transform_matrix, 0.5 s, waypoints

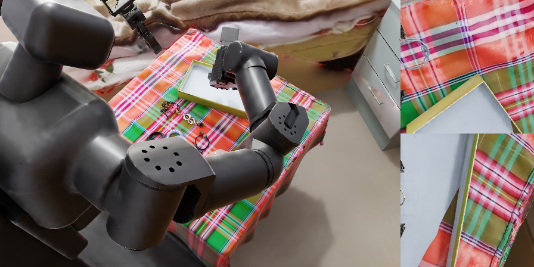R 547 5 57, 40 23 -89, 48 -88 0, 21. L 493 262 109, 18 -40 -90, -35 -88 32, 16. Camera -86 -389 990, 40 32 -86, 62 -79 0
right matrix: 0.779 0.480 0.404 0.547 0.424 -0.877 0.225 0.005 0.462 -0.004 -0.887 0.057; gripper: 0.021
left matrix: 0.922 -0.346 0.176 0.493 -0.255 -0.881 -0.398 0.262 0.293 0.322 -0.900 0.109; gripper: 0.016

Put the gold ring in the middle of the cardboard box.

right matrix: 0.763 0.499 0.412 0.552 0.436 -0.867 0.243 0.010 0.478 -0.006 -0.878 0.032; gripper: 0.007
left matrix: 0.921 -0.346 0.176 0.493 -0.255 -0.881 -0.399 0.262 0.293 0.323 -0.900 0.109
